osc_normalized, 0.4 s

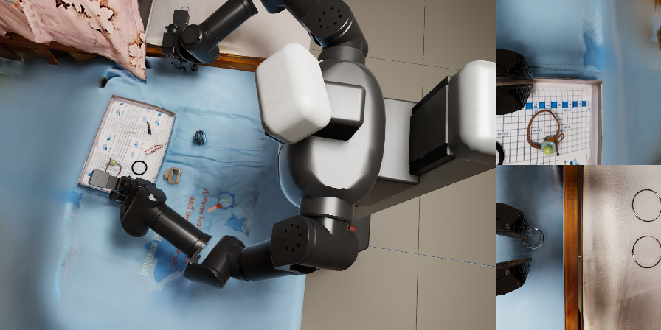R 469 -383 97, 0 -23 -97, -100 -2 0, 26. L 634 122 88, 64 -4 -77, -7 -100 -1, 3. Camera 137 279 1263, 4 -26 -96, -99 -16 0

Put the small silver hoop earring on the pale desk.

[-0.001, 0.045, 0.003, 0.000, 0.000, 0.000, 0.45, 0.000, 0.000, 0.000, 0.000, 0.000, 0.000, 1.00]
